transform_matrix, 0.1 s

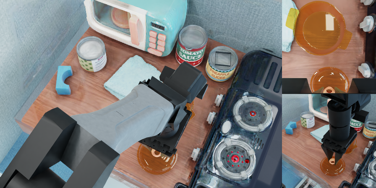R 241 -45 38, 20 0 -98, 0 -100 0, 20. Camera -15 -140 858, 39 20 -90, 46 -89 0
matrix: 0.980 0.002 0.201 0.241 0.001 -1.000 0.002 -0.045 0.201 -0.002 -0.980 0.038; gripper: 0.020

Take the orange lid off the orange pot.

matrix: 0.975 0.001 0.222 0.247 0.001 -1.000 -0.002 -0.047 0.222 0.002 -0.975 0.036; gripper: 0.010
